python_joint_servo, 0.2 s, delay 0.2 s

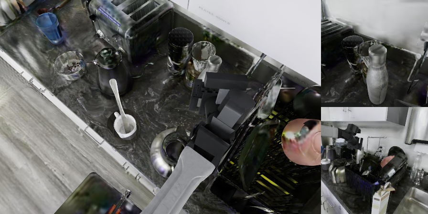R joints 1 98 92 -20 -31 -13, 488 87 216, 76 53 -37, 56 -83 -2, 74. Camera 152 5 782, 34 27 -90, 63 -78 1
arm.servo_j([0.018, 1.705, 1.607, -0.353, -0.539, -0.228])
arm.gripper.move(0.074)

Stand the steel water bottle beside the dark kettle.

arm.servo_j([0.003, 1.722, 1.633, -0.353, -0.550, -0.232])
